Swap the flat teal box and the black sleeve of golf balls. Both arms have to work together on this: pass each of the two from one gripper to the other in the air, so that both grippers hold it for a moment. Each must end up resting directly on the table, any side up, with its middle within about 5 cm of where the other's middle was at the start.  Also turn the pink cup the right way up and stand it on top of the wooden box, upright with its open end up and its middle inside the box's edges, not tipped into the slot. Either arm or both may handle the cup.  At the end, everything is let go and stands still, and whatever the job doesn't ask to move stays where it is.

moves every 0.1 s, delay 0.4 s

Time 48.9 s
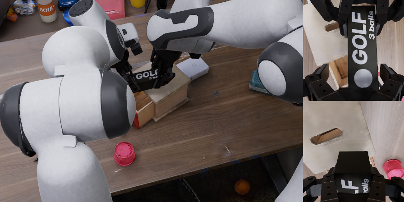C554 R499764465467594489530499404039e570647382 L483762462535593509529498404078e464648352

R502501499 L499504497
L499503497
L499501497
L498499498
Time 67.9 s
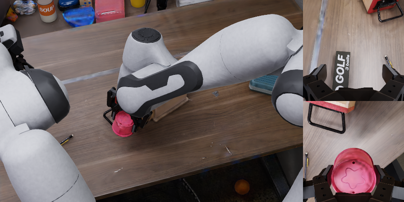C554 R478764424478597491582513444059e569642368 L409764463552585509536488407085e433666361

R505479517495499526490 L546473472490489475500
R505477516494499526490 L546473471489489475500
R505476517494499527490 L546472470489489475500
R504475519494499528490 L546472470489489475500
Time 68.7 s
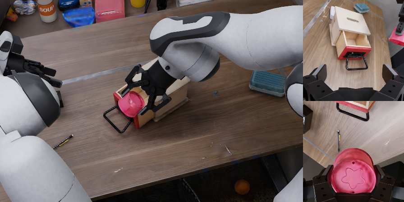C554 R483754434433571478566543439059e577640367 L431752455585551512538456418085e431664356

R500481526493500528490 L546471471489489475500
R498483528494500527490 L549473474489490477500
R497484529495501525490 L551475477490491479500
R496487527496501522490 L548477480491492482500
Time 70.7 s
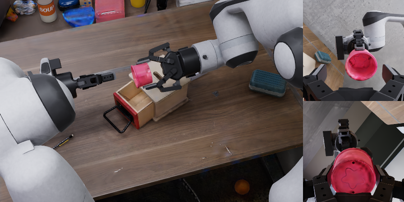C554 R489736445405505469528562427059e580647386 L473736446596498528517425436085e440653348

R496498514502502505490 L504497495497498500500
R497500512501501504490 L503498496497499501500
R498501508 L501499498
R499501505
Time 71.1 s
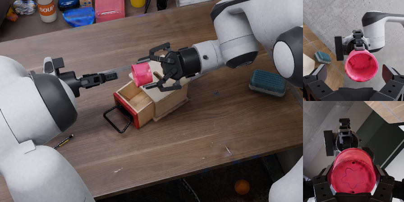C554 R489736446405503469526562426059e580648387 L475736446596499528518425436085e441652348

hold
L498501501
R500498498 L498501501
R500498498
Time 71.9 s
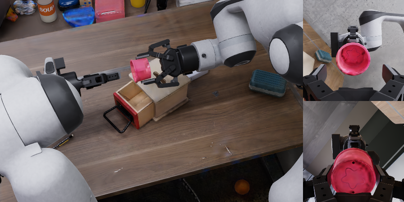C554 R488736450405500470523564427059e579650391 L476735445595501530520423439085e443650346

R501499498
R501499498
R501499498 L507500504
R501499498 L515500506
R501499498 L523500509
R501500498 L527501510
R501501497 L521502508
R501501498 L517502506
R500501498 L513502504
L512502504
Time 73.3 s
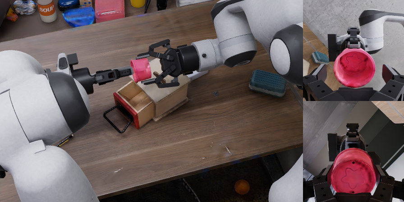C554 R489735449405500470523564427059e579649390 L484735448596500529518423439085e446650348

L511502502
L511502502
L511502502
L508503501
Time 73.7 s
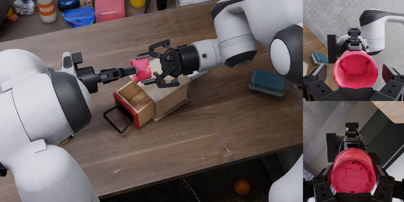C554 R489735449405500470523564427059e579649390 L487735450596500529518423439085e447650348

L506503500
L504503499
L503502499
L503502499
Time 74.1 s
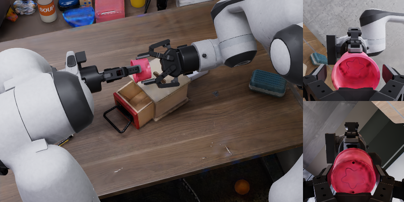C554 R489735449405500470523564427059e579649390 L490735450596500529518423439085e447650349

L502502499
hold
hold
L498499499
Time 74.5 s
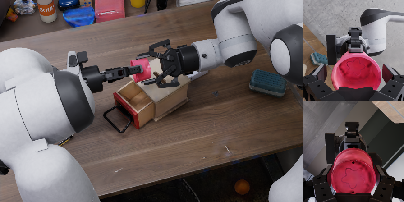C554 R489735449405500470523564427059e579649390 L491735451596500529518423439085e447650349

L498499499
hold
hold
hold
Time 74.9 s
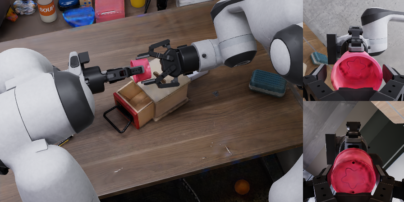C554 R489735449405500470523564427059e579649390 L491735450596500529519423440085e447650349

hold
hold
hold
hold
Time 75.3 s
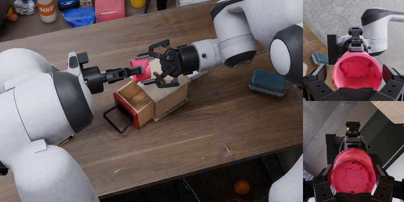C554 R488735449405500470523564427059e579649390 L491735450595500530519423439085e447650349

L500499499500500500460
L500499499500500500460
L500499499500500500460
L500499500500500500460
L500499500500500500460
L499500500500500499460
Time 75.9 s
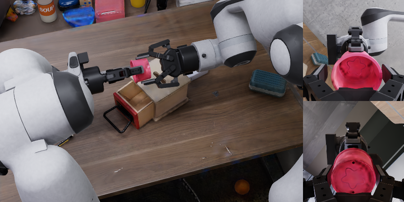C554 R488735449405500470523564427059e579649390 L491735450596500530519423439077e447650349

L499500500500500499460
L499500500500500499460
hold
hold
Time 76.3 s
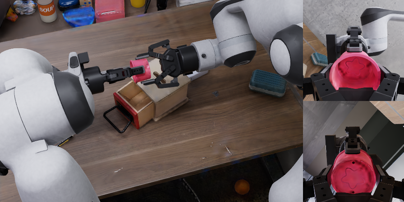C554 R488736449404500470523564427059e579649390 L491735450596500529519423439061e447650348

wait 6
R501500500500500501526
R501500500500500501526
R501500501500500501526
R501500501500500500519
R501500500500500500511 L502501501
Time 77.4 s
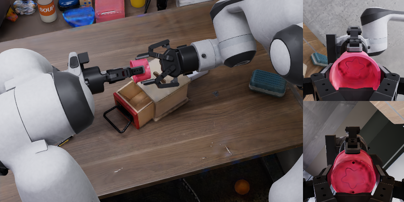C554 R488736449405500470523564427059e579649390 L491735450596500529519423439061e447650348

L504500501
L504500501
L503500501
L503500501
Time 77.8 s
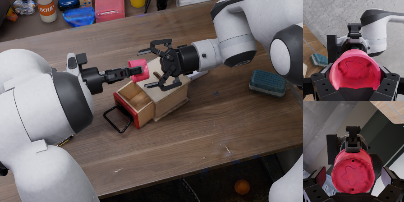C554 R489735449404500470523564427084e579649390 L490735450595499530519423439061e447650348

L501500501
hold
hold
hold
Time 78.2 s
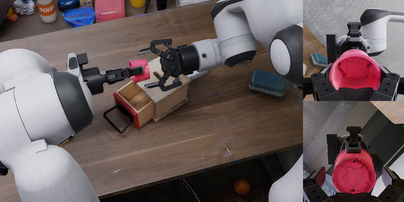C554 R489735449404500470523564427085e579649390 L491735450595499530518423439061e447650348

R508500503
R517500505
R530500509 L500501503499500503490
R540500513 L500503504498500506490
R538499513 L501504504498500507490
R539497513 L502506504496500510490
R539494513 L502508504495500513490
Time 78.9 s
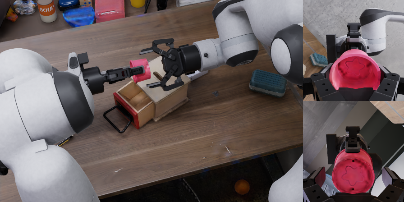C554 R491735450405500470523564427085e580649390 L491735450596499529518423439061e447650349

R540492513 L503508505494500516490
R541489514 L503507505492500518490
R542487515 L503505506492500519490
R542485515 L502505506491500520490
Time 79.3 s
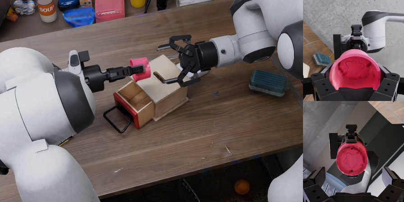C554 R504735453404500471522564426085e584649391 L491736452595503530522424438061e448650349

R542484515 L501505506491499520490
R542484515 L501506506492499520490
R541484515 L500506506492498520490
R541485515 L500507506492498521490
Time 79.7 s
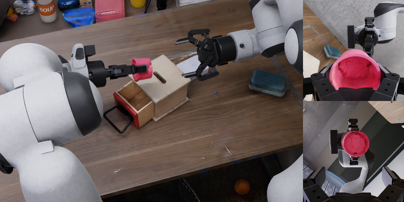C554 R517732457404500471522565427085e588649392 L492739454594518529532426441061e451648348

R541485515 L500507507491498522490
R534488514 L500506506492498520490
R528491513 L500506508492498521490
R524493512 L499507509492497523490
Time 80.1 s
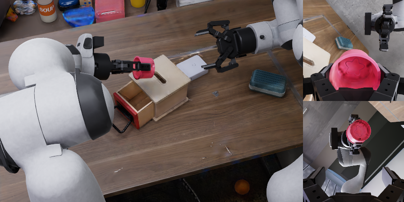C554 R531728461404500471522565427085e592649392 L493741457589536527545429445061e456646346

R514497509 L499508511491497526490
R507501507 L499507513491497527490
R501503506 L500506514492497527490
R498504505 L499505515492496527490
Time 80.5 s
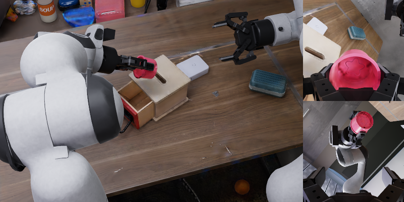C554 R542723465404500472522565427085e595649391 L494744459581554523557436449061e460645345

R498504505 L498506515493496527490
R498504505 L497508517493495526490
R498503504 L497509519493495526490
R498503503 L496510520493495526490
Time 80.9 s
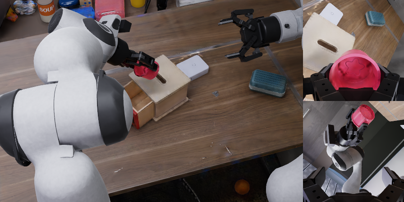C554 R546722465404500471522565427085e596649392 L495748462564575517572449453061e463645346

R497502501 L496512522494495526490
R498500500 L497512522494496525490
L498519521493496525490
L497525520493496525490
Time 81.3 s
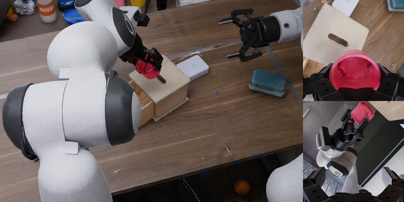C554 R546723466404500471522564427085e596650393 L496750464542590510583466456061e467646349

L497531518494496520490
L496532515496496514490
L494529512498496509490
L492523510499495507490
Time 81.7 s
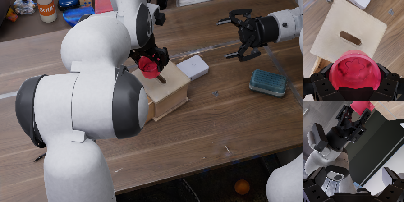C554 R545723467405500470523564427085e596651394 L497755468517598504590486458061e469650355

L492516509500496505490
L494510508501496504490
L495506508502496504490
L496505507503496503490
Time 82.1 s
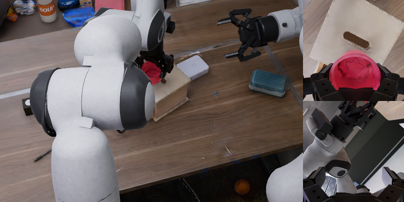C554 R545723467405500470523564427085e596651394 L498765471504600499591496458061e472656363

L496505507503496503490
L496506508503497503490
L496506508503497503490
L496504508504497503490
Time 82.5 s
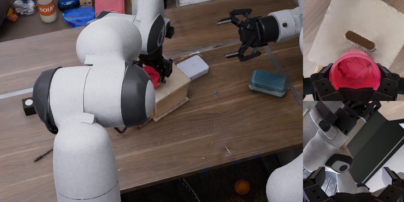C554 R545723467405500470523564427085e596651394 L497770471503600497591496459061e472658366

L497501508504497503490
L497499508504496502490
L496497508504496502490
L496497507504496502490
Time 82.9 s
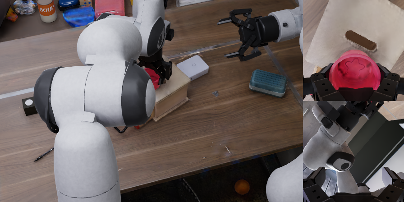C554 R545723467405500470523564427085e596651394 L497773471502600496591496459061e472659367

L496497507503497502490
L497498505503497502490
L498498503502498502490
L499498501
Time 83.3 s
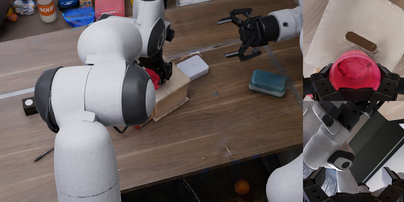C554 R545723467405500470523564427085e596651394 L497773471502600497591497459061e472659368

L500498499
L499498499
L499498499
L499498499
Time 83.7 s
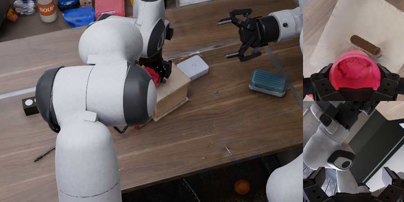C554 R545723467405500470523564427085e596651394 L496773473501600500592499461061e473659368

L499498499
L500498499
L500498498
L500499498
L500500498
L500501498
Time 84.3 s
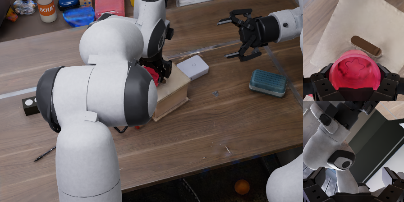C554 R545723466405500470523564427085e596651393 L496773473500600500592500462061e473659368

L500501498
L500501498499501500524
L500501498499501500524
L500501498499501500524
L500501498499501500518
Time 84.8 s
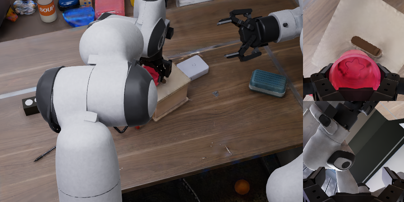C554 R545723466405500470523564427085e596651393 L496772473500600501592500462061e473659367

L500501498499500500509
hold
hold
hold
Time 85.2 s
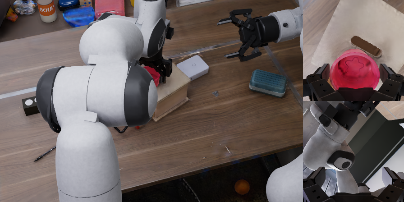C554 R545723466405500470523564427085e596651393 L496772473500600501592500462080e473659367

hold
hold
hold
hold
L500495501
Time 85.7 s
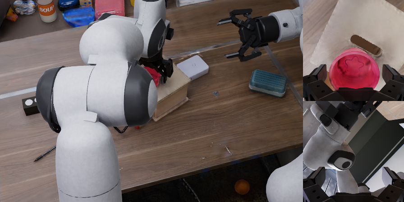C554 R545723466405500470523564427085e596651393 L496773473500600500592500462085e473659367

L500491501
L500485501
L500480501
L501468501
L501458502
L502449502
L504444501
